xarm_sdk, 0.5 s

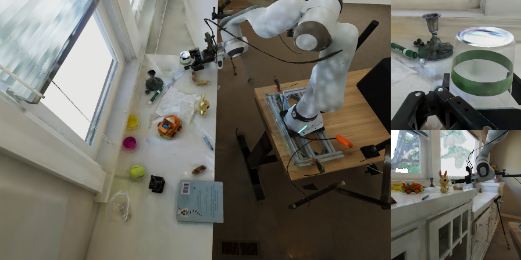R 586 -378 48, 97 -2 -23, -2 -100 -2, 72. Camera 701 471 914, -9 -44 -89, -98 20 0
arm.set_servo_cartesian([586.4, -377.5, 47.8, -175.6, -76.8, -5.6])
arm.set_gripper_position(699)

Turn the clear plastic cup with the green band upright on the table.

arm.set_servo_cartesian([586.9, -382.1, 75.5, -180.2, -77.0, -0.6])
arm.set_gripper_position(693)
